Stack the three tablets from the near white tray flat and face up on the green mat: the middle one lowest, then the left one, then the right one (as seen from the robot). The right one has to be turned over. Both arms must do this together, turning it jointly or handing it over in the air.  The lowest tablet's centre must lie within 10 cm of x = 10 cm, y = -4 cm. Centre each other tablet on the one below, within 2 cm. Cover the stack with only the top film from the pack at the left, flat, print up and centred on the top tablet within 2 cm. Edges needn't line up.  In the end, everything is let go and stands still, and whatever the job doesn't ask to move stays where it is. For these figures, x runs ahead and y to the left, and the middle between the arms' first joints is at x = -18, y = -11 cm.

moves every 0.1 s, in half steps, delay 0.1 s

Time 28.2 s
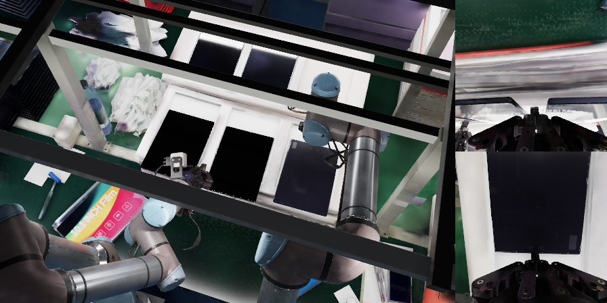C562 R580829435508600497405509530001 L488821410533562571409500542001

R492502481488502503500 L498506499
R495502489494500502500 L498506499
R496502495 L498506499
L499506498
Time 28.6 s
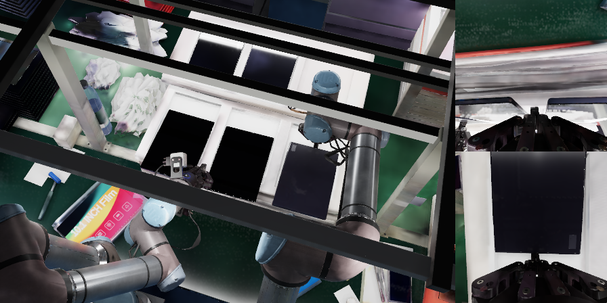C562 R580829432507599491405509530001 L488821410533562571409500542001

L499506498
L499506498
L498506499
R496486507499500498500 L494486495
R496470514498502494500 L491466490496500501500
R481458514498504480514 L469448488490502501514
R469448513499506467500 L450434487485504500505
R442448502501510448506 L403436489474506503511
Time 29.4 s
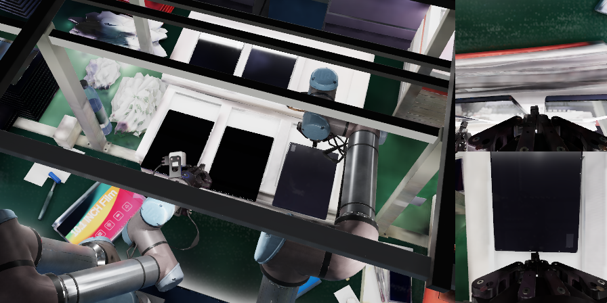C562 R578826433509599490405512530001 L486818409533564569410500543001

R421448492504514430506 L361444489462508505511
R401450483512516419500 L323460485453508510510
R391448476518518411495 L296472481447506511507
R383450470528518411500 L281486477444502508514
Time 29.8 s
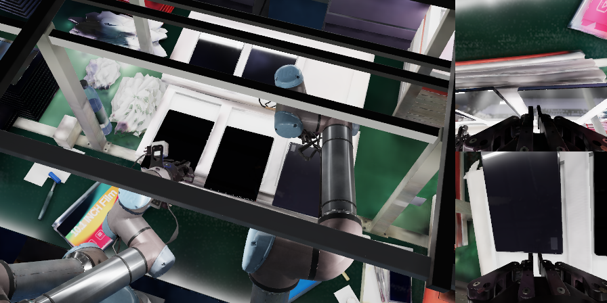C562 R569821432534593489413536534009 L471812408532574559411503545010

R378452467536516410506 L274494475443500506512
R376458461544514416508 L271510473442498502514
R375462458550512421507 L272522475441498499511
R382468453556508434508 L272536475442496494515
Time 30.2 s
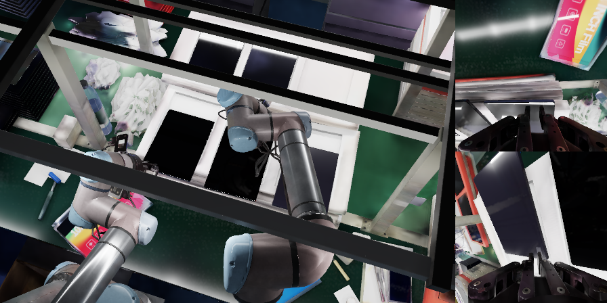C562 R555816428565576495434560546010 L445812406529587539411510544021

R388474452556506444506 L274546477443496492511
R399480448560504462506 L274552477446496487514
R409482445562502476500 L274554477449496482511
R422486442563502494505 L280554475452494479513
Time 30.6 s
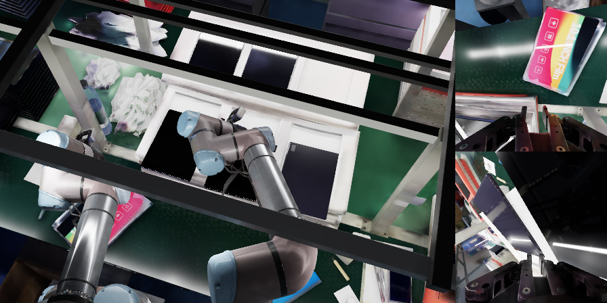C562 R541814422582557508451562561016 L417817403530594518410522539033

R434486438563502509500 L284554476455494476510
R447488432564502527506 L316546477465494479510
R454488428567504543500 L348540480472496481507
R462488426566502556506 L396528487481498487505
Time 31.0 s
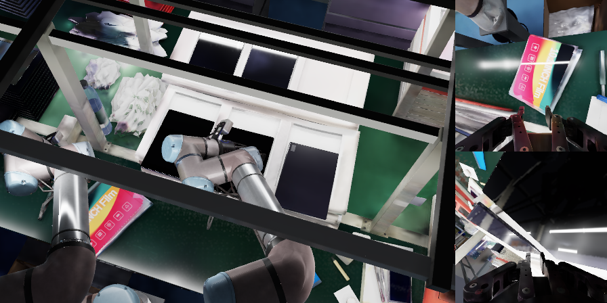C562 R533813414581554522451544575020 L392824400538592501412536531043

R465486425567502564500 L435516492489498491500
R472486425566502570505 L465508496494500495500
R474486426565500573500 L483504499
R479486427564502575505 L492502500
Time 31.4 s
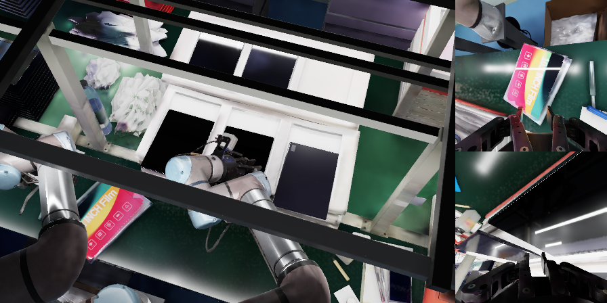C562 R528812405567565537445509583025 L382826399542591496414542528047

R479484427562502578500 L496500501
R479484427560502578505
R479482427561502580505
R479482429559502581506
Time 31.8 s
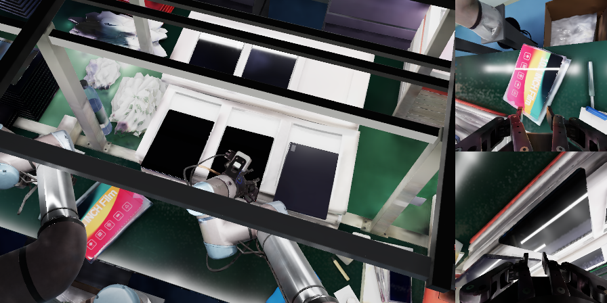C562 R526811396545571554449470581029 L382827399543590495414542528047

R479482429557502581500
R480486431555504582506
R482490432551504583505
R483500436548506586506
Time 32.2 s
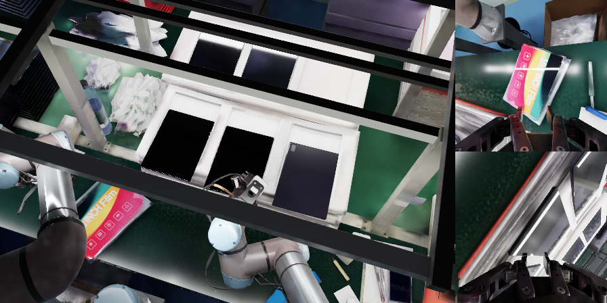C562 R523810388522567570466438570034 L382826399543590495414542528047

R486510439542506588500
R488520453537506583506
R490526465529506579505
R490532488522506562505
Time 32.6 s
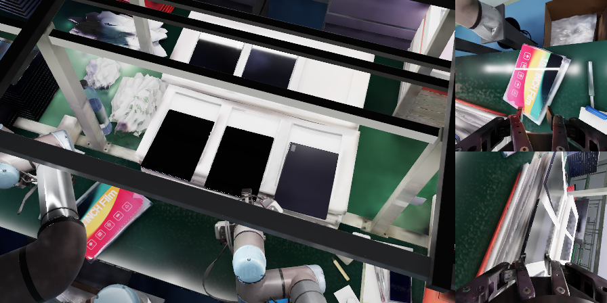C562 R521811381501558582494419558038 L382826399542590495414542528047

R492534509514504546500
R494526514508504529500
R498518513505502517500
R498508509503502510500
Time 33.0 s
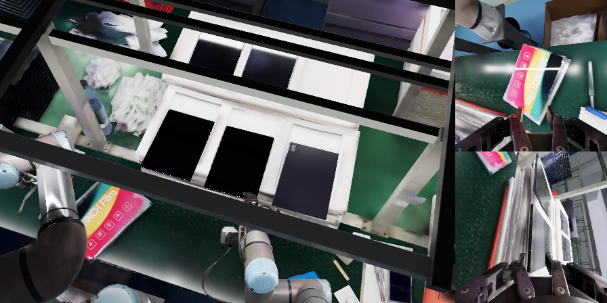C562 R520815380491551585512416552042 L382826399542590495414542528047

R500502506
R501500504
hold
hold
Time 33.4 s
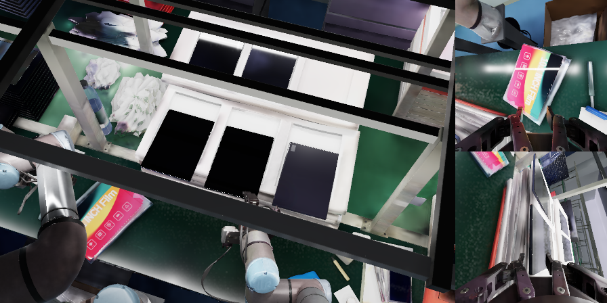C562 R520816381490551586515416552042 L382826399542590495414542528047

hold
hold
hold
hold
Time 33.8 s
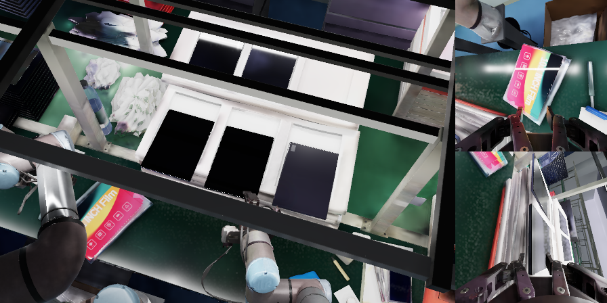C562 R520816381490550586516416551042 L382826399542590495414542528047

R497510518
R492520536
R490528551
R490534559
R492532557502502499495
R494530550502502499495
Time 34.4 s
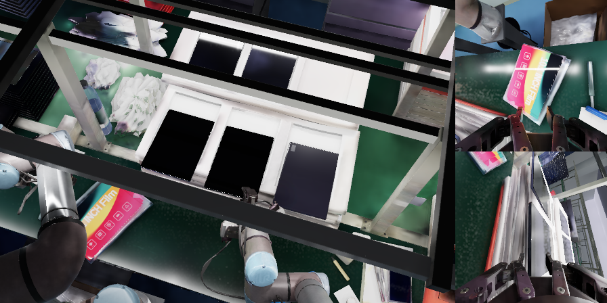C562 R519819386490550586516416551042 L382826399542590495414542528047

R496522535500502500476
R497514520500500500476
R500486513500500500474
R500462508500500500476
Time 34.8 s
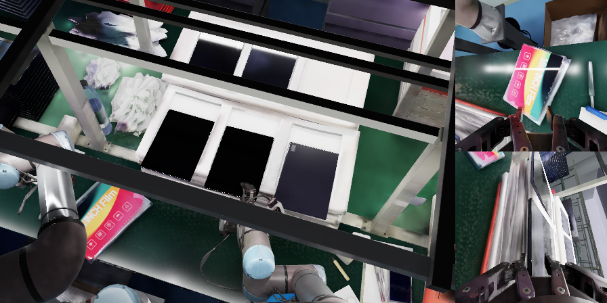C562 R519822391491550586516415551034 L382826399542590495414542528047

R502430514500500500478
R506404519500500500484
R509390531500500500480
R511380538500500500482
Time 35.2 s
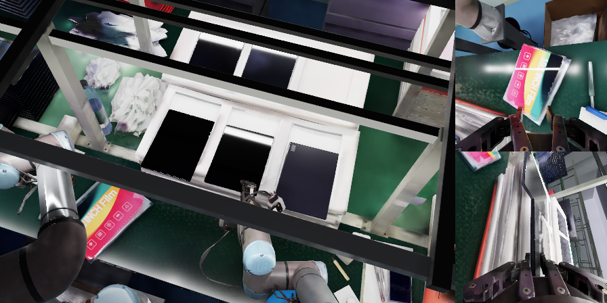C562 R519815393491550586516415551020 L382826399542590495414542528047

R510372533500500500481
R507366525500500500484
R502378508499500498487
R499388496499500498490
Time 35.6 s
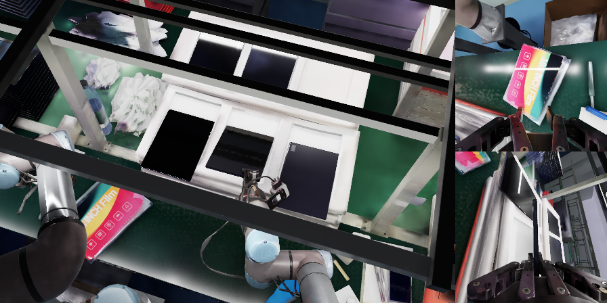C562 R520800397491550586516415551011 L382826399542590495414542528047

R498418492500500500490
R498444492500500500490
R498468494
R499482496
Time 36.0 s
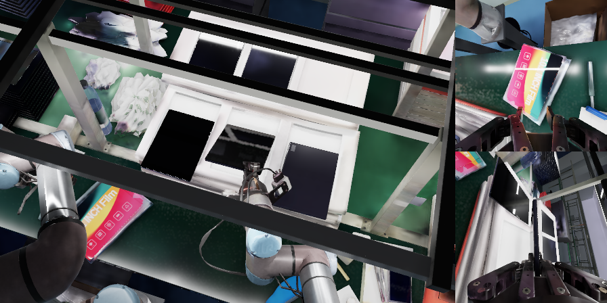C562 R520790396491550586516416551010 L382826399542590495414542528047

R498490499
R498494499
hold
hold
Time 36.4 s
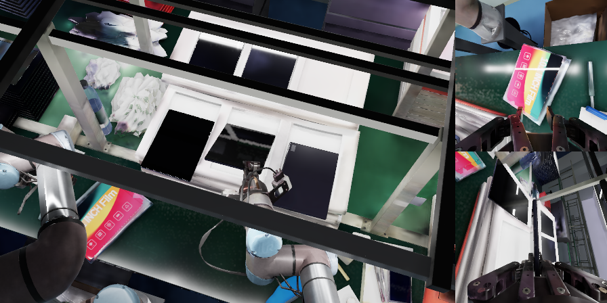C562 R520788396491550586516416551010 L382826399542590495414542528047

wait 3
R494498479504500499490
R484492459505502496490
R466502418515504494490
R450514386522506491490
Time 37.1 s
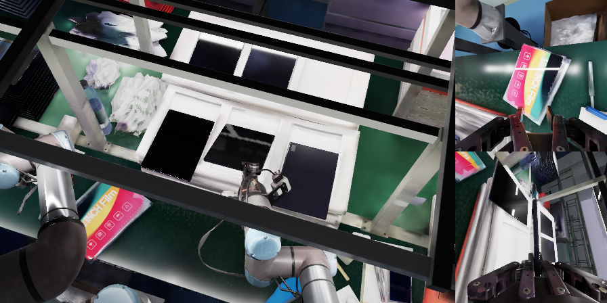C562 R519787394491549587516415550010 L382826399542590495414542528047

R436530352530506489490
R429544329534504488490
R426552311533502490490
R427556301531500493490
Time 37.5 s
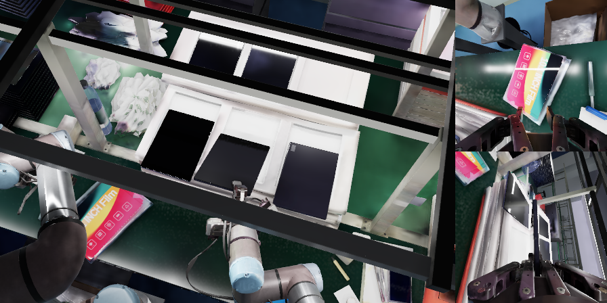C562 R511790379495539592513409540010 L382826399542590495414542528047

R431554293529498493490
R436550289527496494490
R446556309519494492490
R452560331512494492490
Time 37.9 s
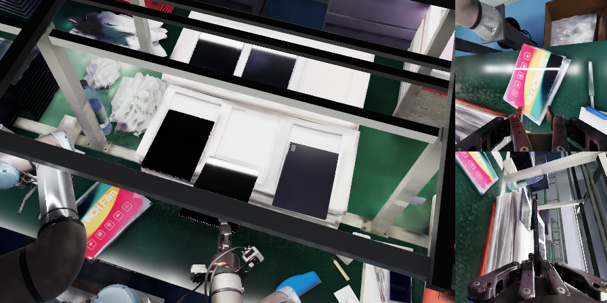C562 R502797355496528596509404528010 L382826399542590495414542528047

R451584383494498495490
R446606430480500497490
R435630486464502506490
R424648526452504514490
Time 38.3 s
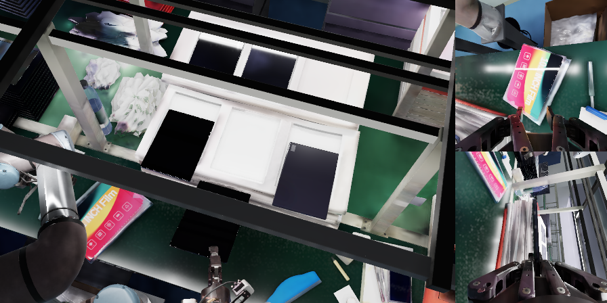C562 R496806339495528596507404528010 L382826399542590495414542528047

R432648545455504517490
R439646549458506519490
R461628538471504515490
R476612526480504510490
